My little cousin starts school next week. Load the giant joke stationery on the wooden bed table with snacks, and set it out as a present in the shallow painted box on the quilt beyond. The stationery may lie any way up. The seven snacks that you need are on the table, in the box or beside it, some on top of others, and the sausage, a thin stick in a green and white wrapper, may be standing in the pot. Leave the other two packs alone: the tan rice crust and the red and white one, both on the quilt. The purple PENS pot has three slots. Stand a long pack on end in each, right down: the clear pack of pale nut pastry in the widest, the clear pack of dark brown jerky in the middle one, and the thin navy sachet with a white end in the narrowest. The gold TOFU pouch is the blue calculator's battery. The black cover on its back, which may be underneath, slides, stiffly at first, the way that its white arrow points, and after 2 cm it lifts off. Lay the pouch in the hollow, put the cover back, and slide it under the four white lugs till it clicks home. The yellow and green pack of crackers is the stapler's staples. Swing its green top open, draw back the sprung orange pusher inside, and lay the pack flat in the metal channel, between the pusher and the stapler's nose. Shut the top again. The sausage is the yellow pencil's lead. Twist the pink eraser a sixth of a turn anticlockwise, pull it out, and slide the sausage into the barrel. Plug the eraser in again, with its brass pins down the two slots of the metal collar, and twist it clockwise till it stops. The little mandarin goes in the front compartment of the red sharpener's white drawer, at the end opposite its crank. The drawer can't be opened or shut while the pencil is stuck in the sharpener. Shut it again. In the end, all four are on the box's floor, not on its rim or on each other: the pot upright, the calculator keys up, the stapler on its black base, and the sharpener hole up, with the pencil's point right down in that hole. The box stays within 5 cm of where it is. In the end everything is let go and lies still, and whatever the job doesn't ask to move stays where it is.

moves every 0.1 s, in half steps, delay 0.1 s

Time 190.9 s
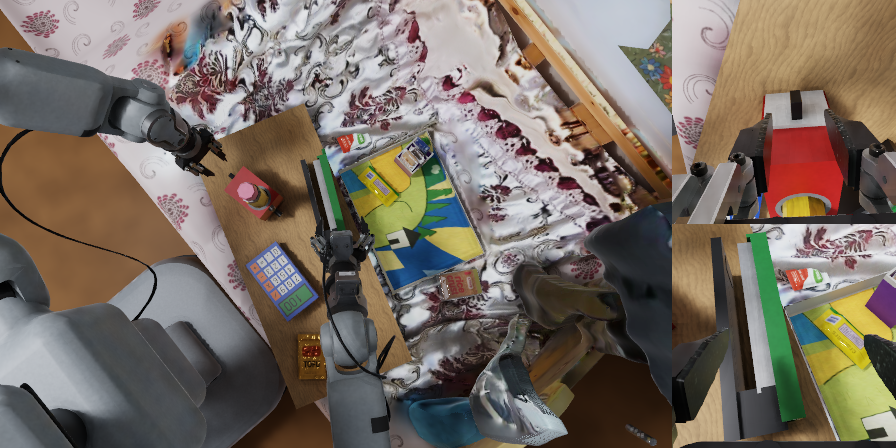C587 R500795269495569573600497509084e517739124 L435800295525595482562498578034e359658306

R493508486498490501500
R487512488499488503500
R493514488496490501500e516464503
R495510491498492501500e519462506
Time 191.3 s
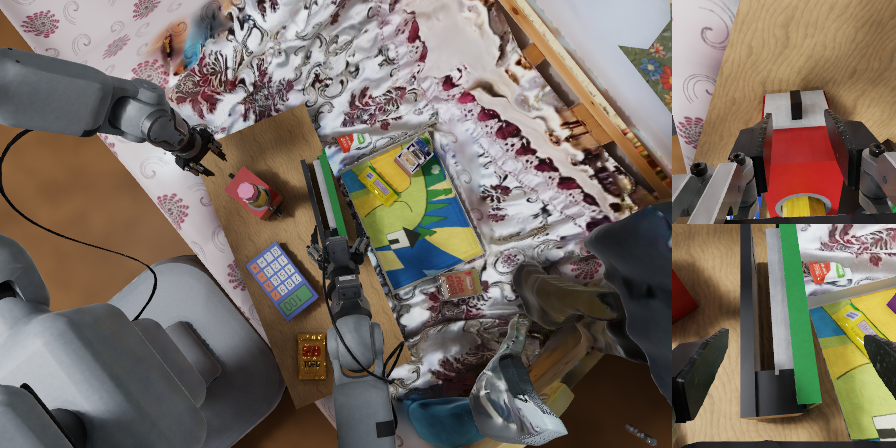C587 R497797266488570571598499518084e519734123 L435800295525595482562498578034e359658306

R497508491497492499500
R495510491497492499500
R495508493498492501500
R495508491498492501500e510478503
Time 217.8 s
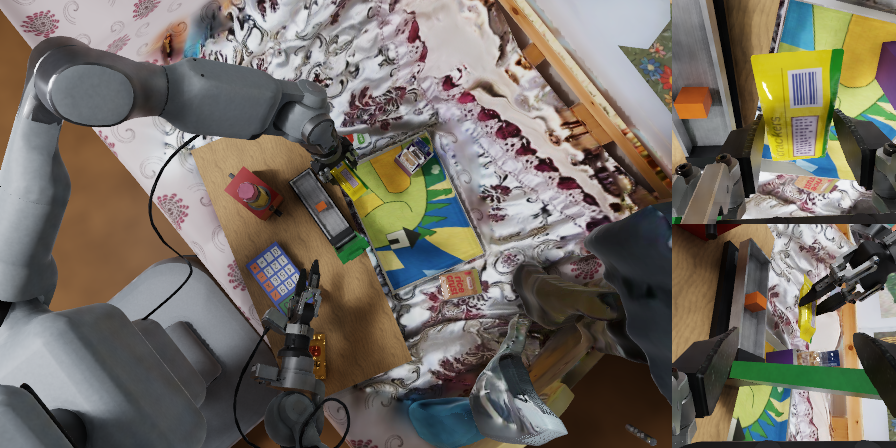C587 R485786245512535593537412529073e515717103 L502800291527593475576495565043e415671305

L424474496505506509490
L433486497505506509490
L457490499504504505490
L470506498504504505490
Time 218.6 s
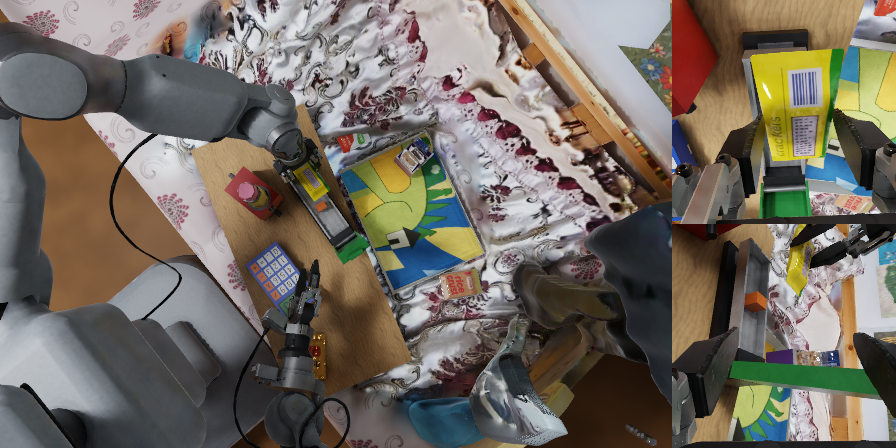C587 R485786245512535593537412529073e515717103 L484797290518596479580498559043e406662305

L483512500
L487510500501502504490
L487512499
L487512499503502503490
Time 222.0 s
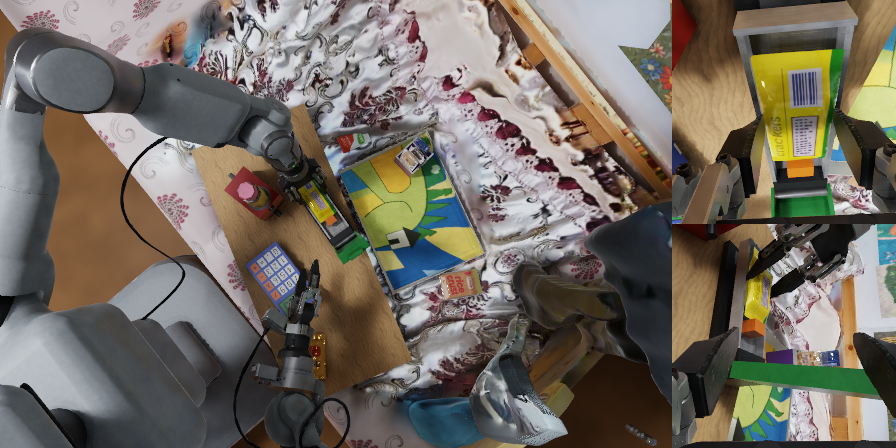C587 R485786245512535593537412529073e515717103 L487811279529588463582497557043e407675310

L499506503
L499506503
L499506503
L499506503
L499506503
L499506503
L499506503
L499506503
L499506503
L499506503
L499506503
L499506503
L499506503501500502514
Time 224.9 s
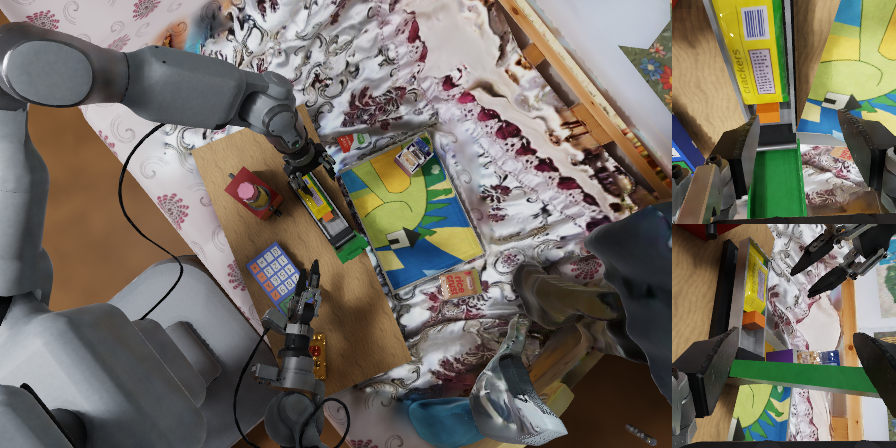C587 R485786245512535593537412529073e515718103 L492798284530587461582497557050e402671310

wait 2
R491504522486500507500 L485498518501498497500
R481510547472502517500 L470498539504496494500
R476490568475502520500 L459502551504496494500
R481492565477502519500 L460502547503496497500
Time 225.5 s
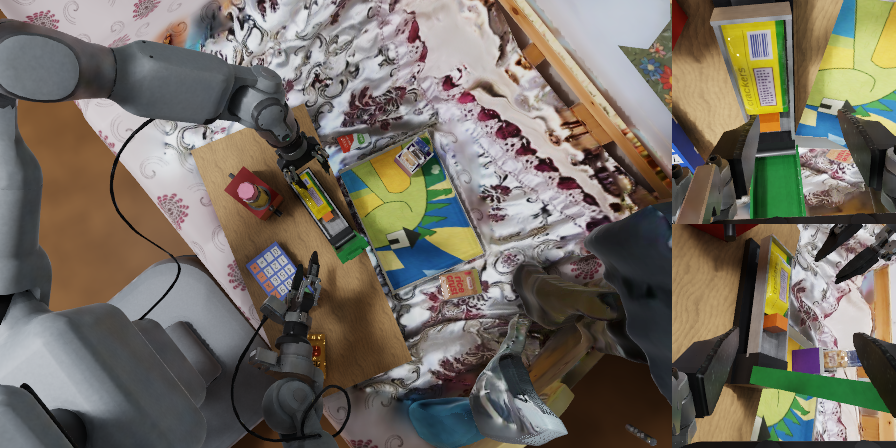C587 R483790249510550586545421541073e518720110 L488797289533587462581495559050e398670311

R491498561476504515500 L476500528
R498502558474506516500 L493498509
R501502555474506516500
R510502552473506514500
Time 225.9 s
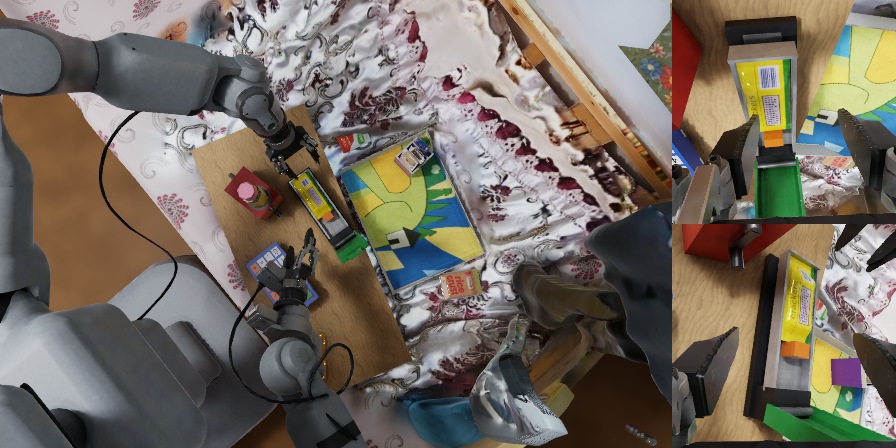C587 R479792260503568573558439554073e525721129 L484798293534587464580494560050e393670312

R525506544469506507500e532372633
R529508543469508509500e512396615
R531508538471508509500
R534510530471510509500
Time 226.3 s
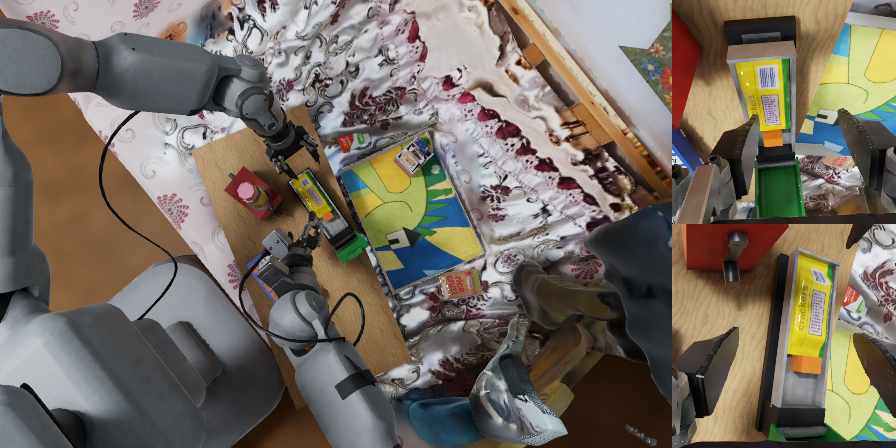C587 R480795267498583555567460563073e531699154 L484797293534587464580493560050e393670312

R534510524469512509500e484424583
R540510522469512509500e477424581
R544508516472512506500
R544506509476510505500
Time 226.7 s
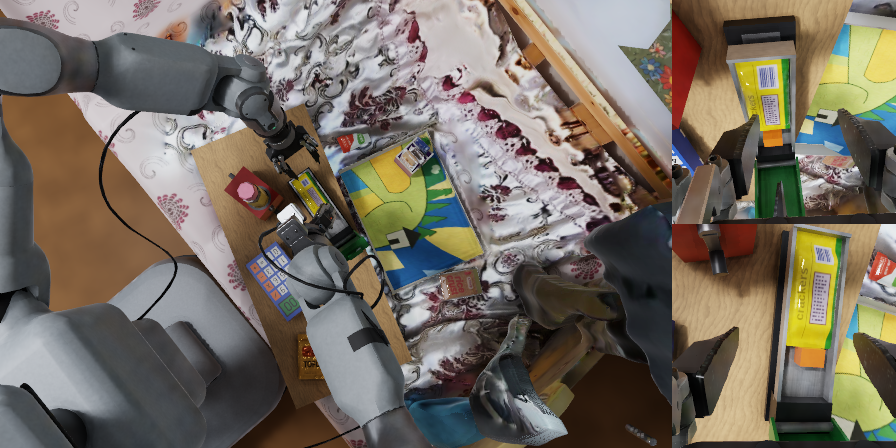C587 R485797270493594535575482564073e528686170 L484797293534587464580493560050e393670312

R532504505481508505500e476454549
R527504503485508501500e475454543
R525502499489504500500
R518502498490504502500
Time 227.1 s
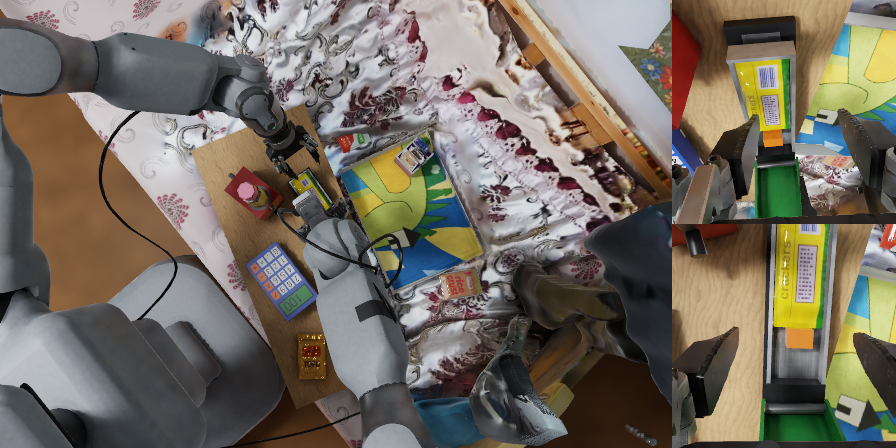C587 R490799270491597522579493561073e523678180 L484797293534587464580493560050e393670312

R519502499490504502500e476466534
R515502499490504502500e468458541
R523502498489504498500
R516502498493502498500
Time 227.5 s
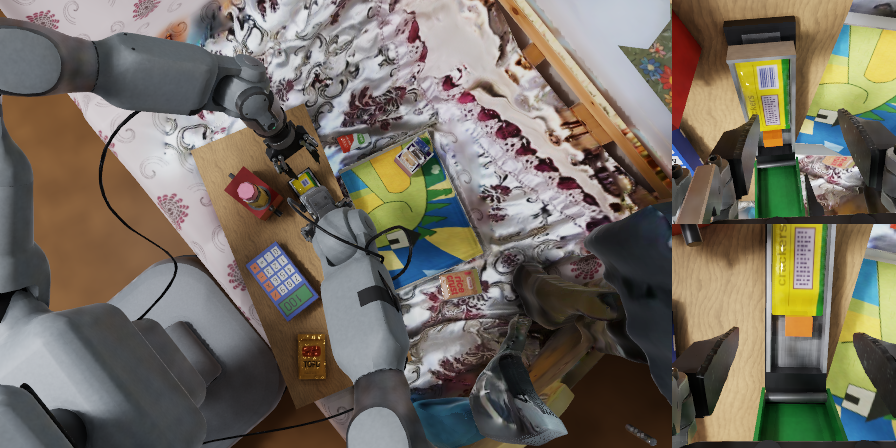C587 R492799269489598515581500559073e520673185 L484797293534587464580493560050e393670312

R508500504
Re488482513
Re487482511
hold
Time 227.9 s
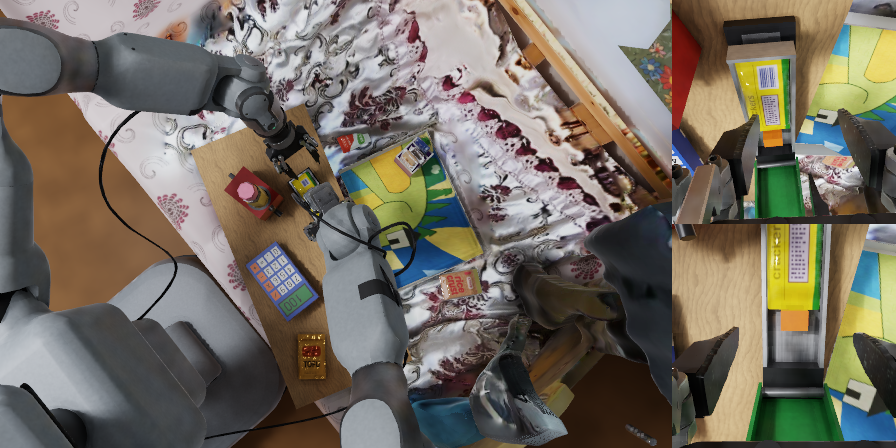C587 R493799269489599513581501559073e518671187 L484797293534587464580493560050e393670312

hold
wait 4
R493526505503500501500
R488548509
R485544501
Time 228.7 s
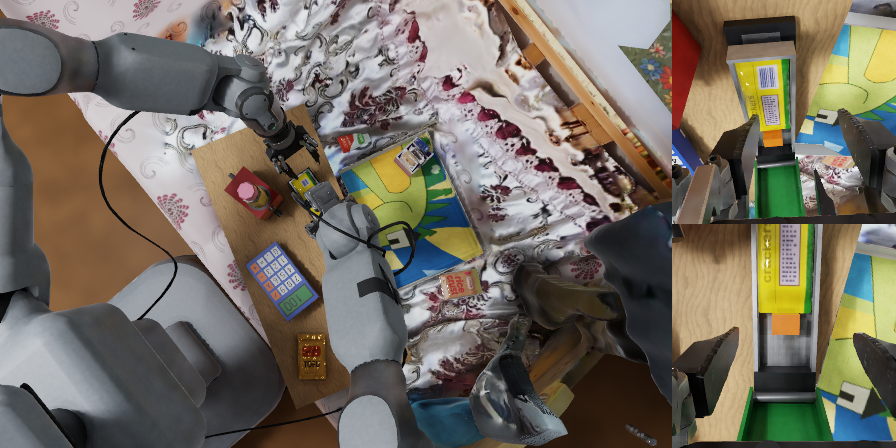C587 R494802271490598515581499559073e517671189 L484797293534587464580493560050e393670312

R490536502e491510522
R498532505e489508523
R500532500
R500520500
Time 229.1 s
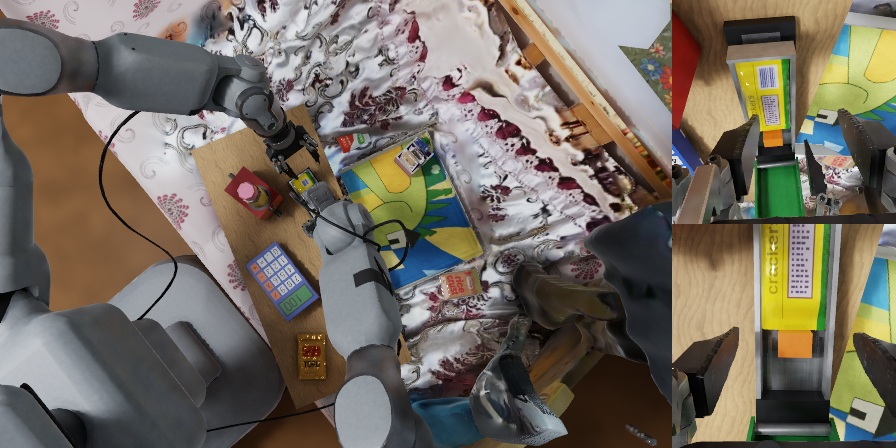C587 R492809272490598514581500559073e516675193 L484797293534587464580493560050e393670312

R496518500
R496518501
R496518500
R497516499
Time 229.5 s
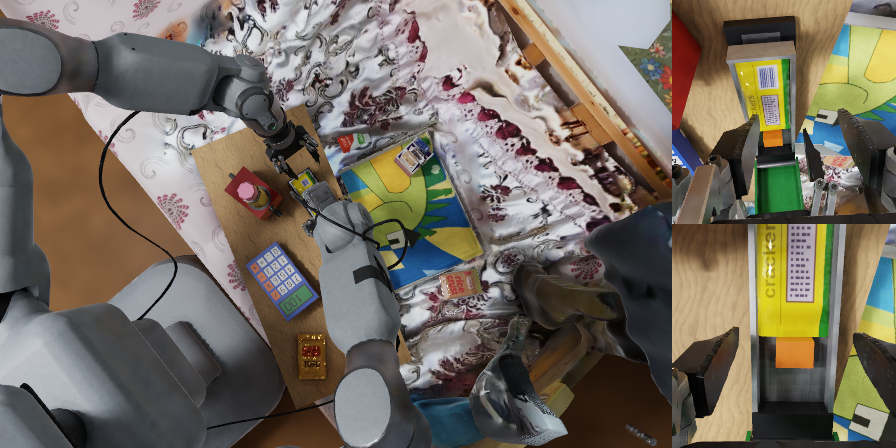C587 R492812272490598514581500559073e516677194 L484797293534587464580493560050e393670312

R497516499
R496516500e495504510
R496516501e495504510
R499510498
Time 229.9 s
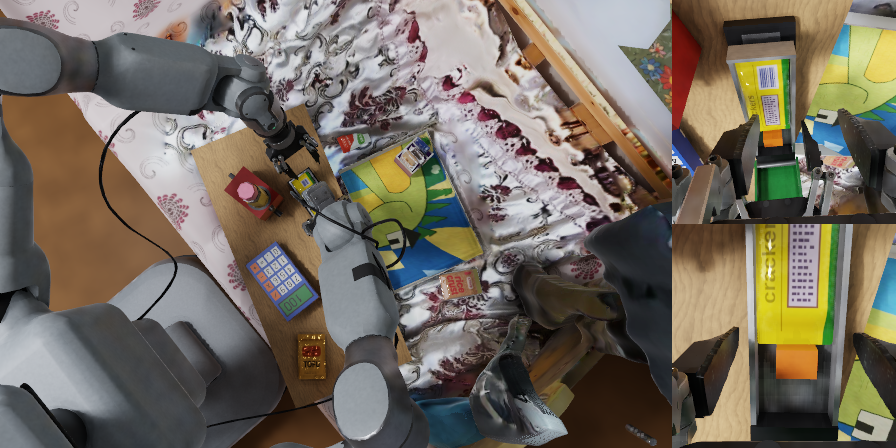C587 R491815272490598514581500559073e516679196 L484797293534587464580493560050e393670312

R501506497
R499504498
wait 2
R497502497
hold
R499500498501500502460
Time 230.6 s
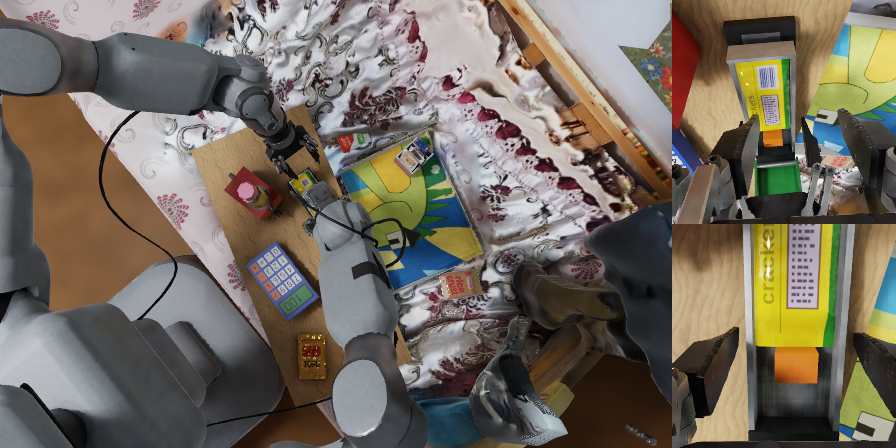C587 R492816272490598514581500559073e515679196 L484797293534587464580493560050e393670312

R499500498501500502460
R499502498500500500460
R501502497500500500460
R501502497500500500460
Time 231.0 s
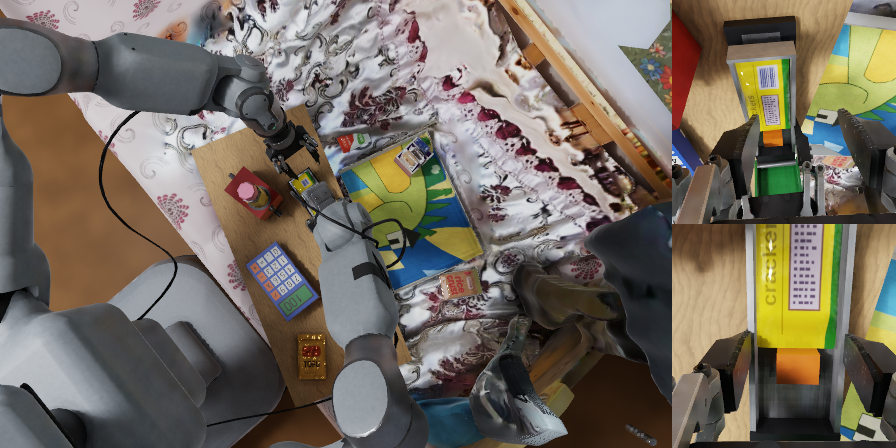C587 R491816272489598514581500559054e515679196 L484797293534587464580493560050e393670312

R501502497500500500460
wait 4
L485500518506496493500
L470500539510492488500
L456502544510490488500
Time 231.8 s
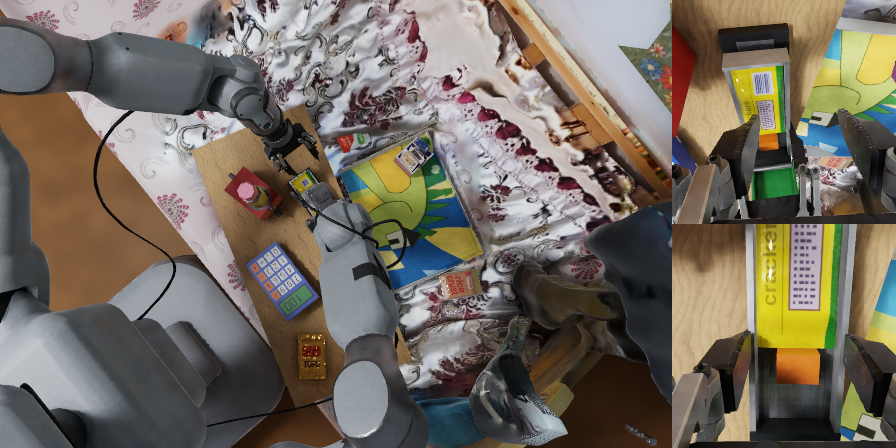C587 R491816272489598515581500559054e516679196 L483797296538587468578488561050e389669312

L458500543510490488500
R508472493 L476498522504494494500
R514444486 L491500503
R516420492 L501498497
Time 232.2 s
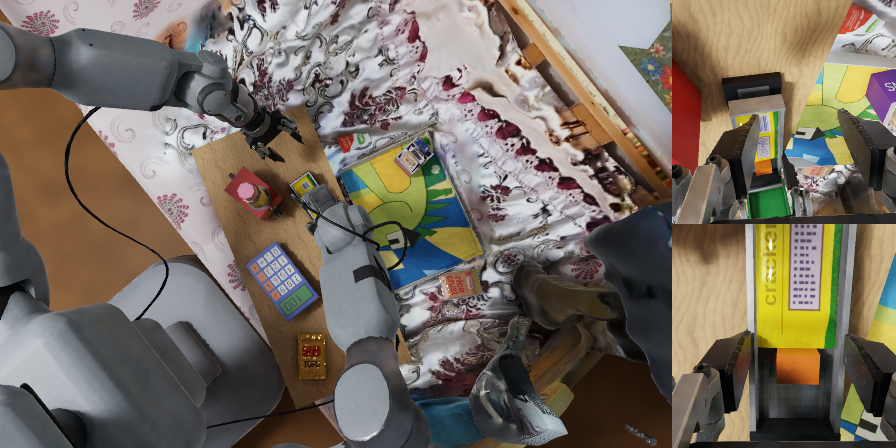C587 R492813269489599512581502559054e516677194 L476798303545586475574480565050e378669313

R512438508
R524458495504502500490
R540468477503504501490
R558464468504506499490
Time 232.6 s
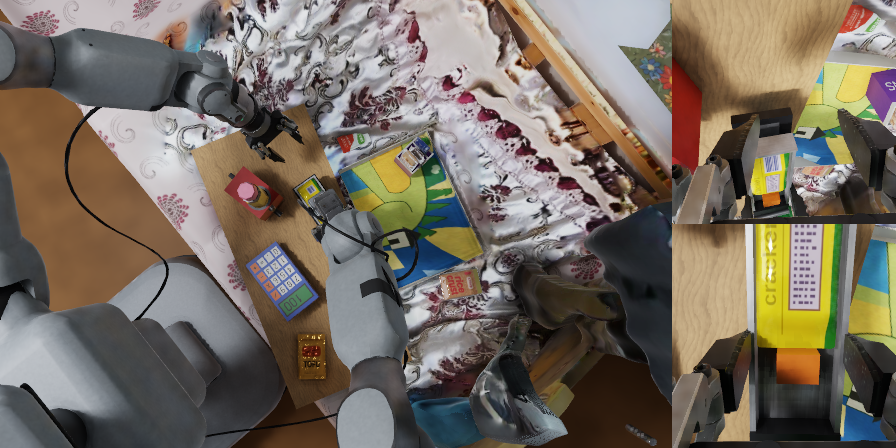C587 R497805266489598513581501558054e517671189 L476798303545586474574480564050e379669313

R539470484e497466475
R538476486e496470482
R551478483502502499490
R572478480
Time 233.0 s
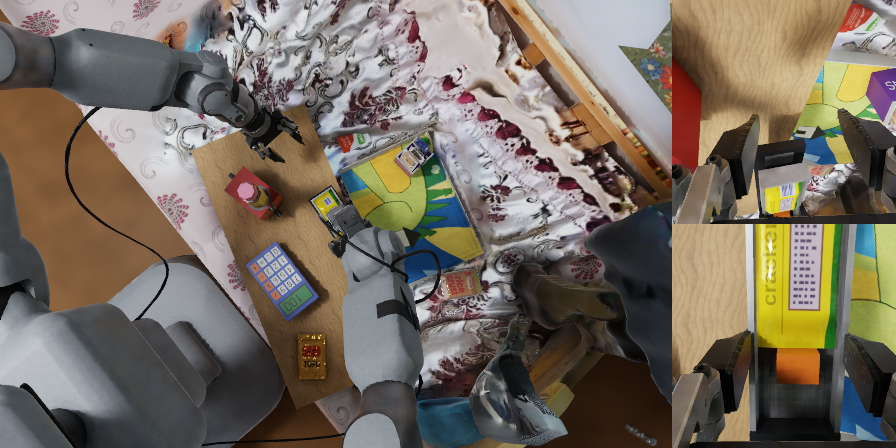C587 R506802259489598514582501557054e518666182 L476797303545585474574480564050e379669313

R553478493
R551482498
R560486495504504500490
R579486490504506499490
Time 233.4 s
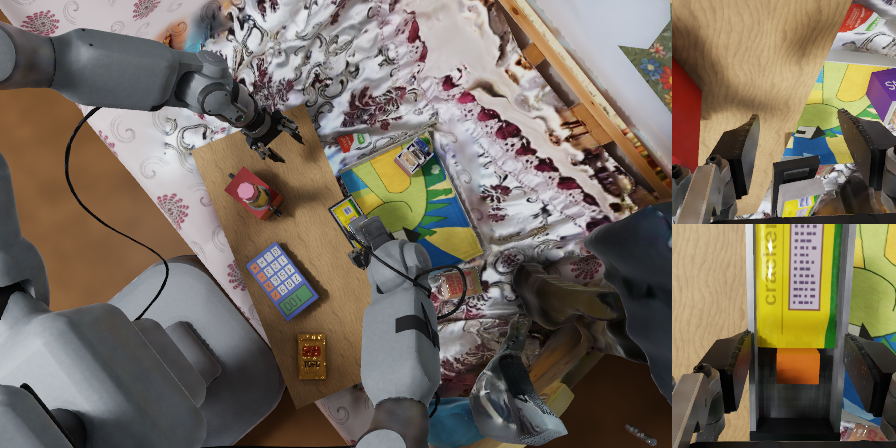C587 R519801254490598514583500555054e520665177 L476797303545585474574480564050e379669313

R556486496
R553492504504504499490
R561496503
R578498497504504499490
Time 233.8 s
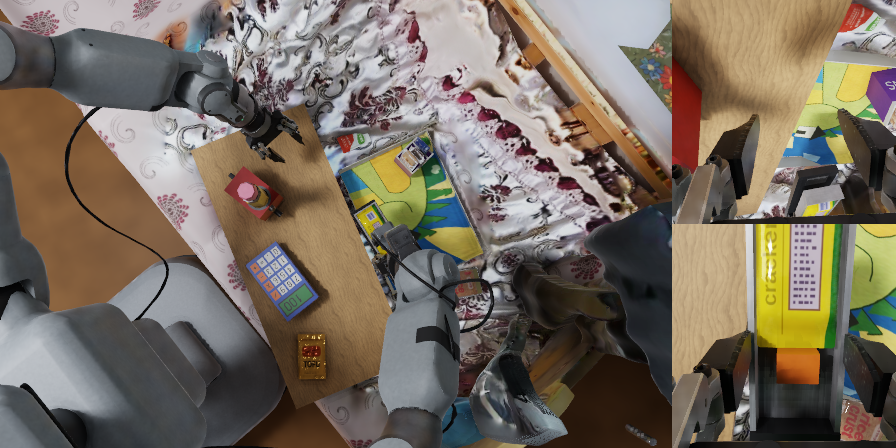C587 R528802252491598515584500554054e521666175 L476797303545585474574480564050e379669313

R558494502
R556496507504504499490
R562502511
R580506509503506497490
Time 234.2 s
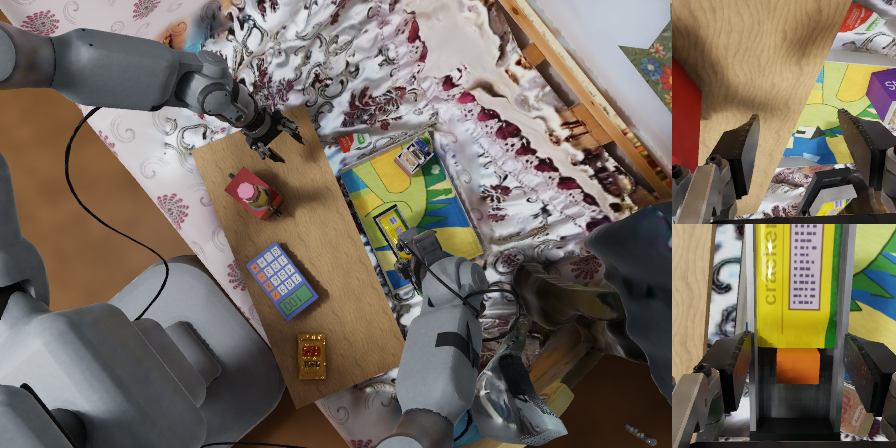C587 R540804250491598515585500553054e523670174 L476797303545585474574480564050e379669313

R559500510503506497490
R551502517e510534503
R558510523504502500490e510548511
R572514529506506500490
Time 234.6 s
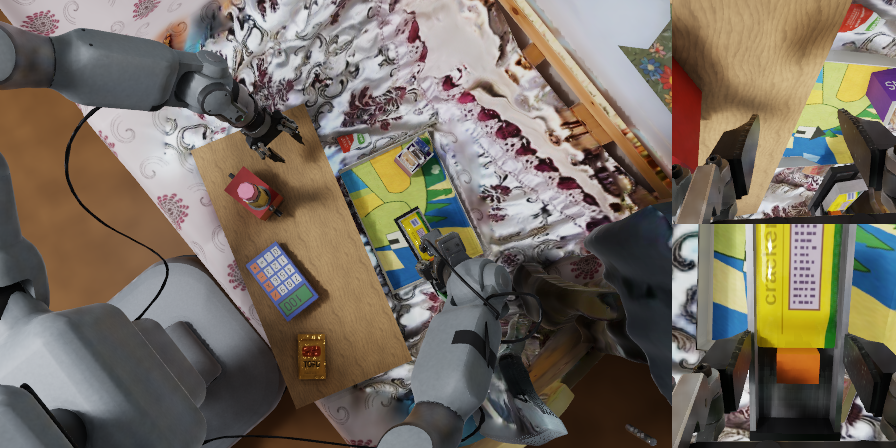C587 R553808250492598516586499550054e525678176 L476797303545585474574480564050e379669313

R558504523504504499490
R544512537504504499490
R540524551506504498490
R540530556506506498490
